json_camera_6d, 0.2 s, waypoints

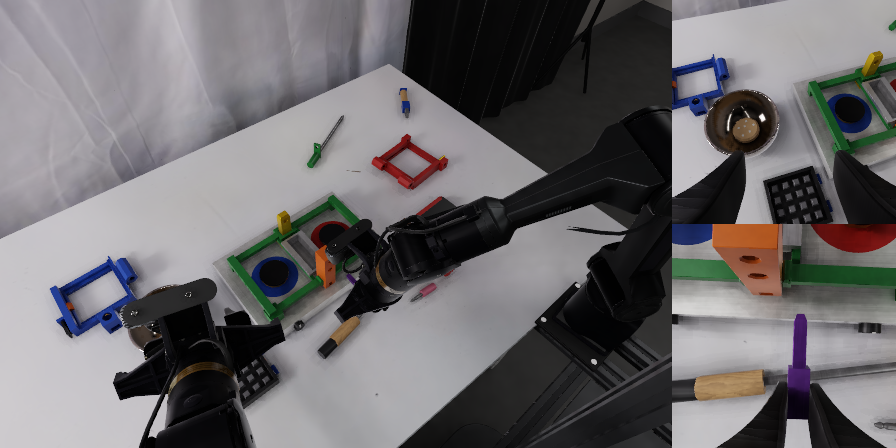R 54 116 706, -20 38 91, 77 -51 38, 13. L -153 119 499, -29 -17 94, 93 -28 24, 54. Camera 697, 0 -61 -79
{"right": {"position": [0.054, 0.116, 0.706], "rotation": [-0.602, -0.775, 0.192, 0.774, -0.508, 0.378], "gripper": 0.013}, "left": {"position": [-0.153, 0.119, 0.499], "rotation": [-0.219, -0.945, -0.244, 0.930, -0.278, 0.240], "gripper": 0.054}}

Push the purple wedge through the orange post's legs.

{"right": {"position": [0.038, 0.141, 0.712], "rotation": [-0.593, -0.781, 0.196, 0.780, -0.497, 0.381], "gripper": 0.000}, "left": {"position": [-0.153, 0.119, 0.499], "rotation": [-0.219, -0.945, -0.241, 0.929, -0.278, 0.244], "gripper": 0.053}}
